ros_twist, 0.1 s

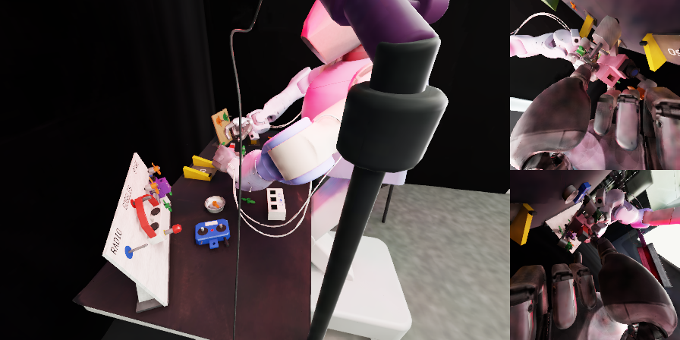R 461 -68 160, 4 93 -37, -99 0 -13, 34, tips -53 -67 200, -49 -109 200, -28 -75 101, -8 -76 93, 11 -84 84. L 461 20 135, 9 -89 -45, 99 2 14, 28, tips -48 77 195, -47 114 194, -28 79 96, -7 80 91, 13 87 82. Camera 236 816 597, 12 -82 -55, -99 -15 0

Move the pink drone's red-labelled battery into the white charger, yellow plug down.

right_twist: {linear: {x: -0.007, y: 0.053, z: -0.018}, angular: {x: 0.00, y: 0.00, z: 0.00}}
right_gripper: {position: 0.036}
right_thumb: {thumb_x: 0.000, thumb_y: 0.000, thumb_z: 0.000}
right_index: {index_x: 0.000, index_y: 0.000, index_z: 0.000}
right_middle: {middle_x: 0.000, middle_y: 0.000, middle_z: 0.000}
right_ring: {ring_x: 0.000, ring_y: 0.000, ring_z: 0.000}
right_little: {little_x: 0.000, little_y: 0.000, little_z: 0.000}
left_twist: {linear: {x: 0.000, y: 0.000, z: 0.000}, angular: {x: 0.00, y: 0.00, z: 0.00}}
left_gripper: {position: 0.019}
left_thumb: {thumb_x: 0.000, thumb_y: 0.000, thumb_z: 0.000}
left_index: {index_x: 0.000, index_y: 0.000, index_z: 0.000}
left_middle: {middle_x: 0.000, middle_y: 0.000, middle_z: 0.000}
left_ring: {ring_x: 0.000, ring_y: 0.000, ring_z: 0.000}
left_little: {little_x: 0.000, little_y: 0.000, little_z: 0.000}
